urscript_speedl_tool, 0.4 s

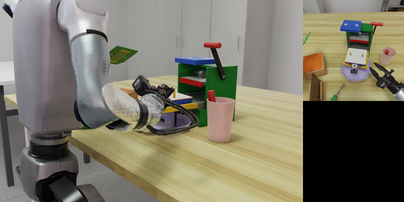R 29 159 808, 21 -6 98, -62 77 17, 28. L -185 97 1121, 61 20 77, -33 -82 47, 3. Camera 291, 0 22 97, 100 0 0

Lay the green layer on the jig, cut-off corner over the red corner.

speedl(in_tool([-0.009, -0.024, -0.011, 0.02, -0.10, 0.72]), a=5) # right
rq_move(169) # right
speedl(in_tool([-0.055, -0.045, -0.013, 0.26, -0.13, -0.64]), a=5) # left
rq_move(255) # left
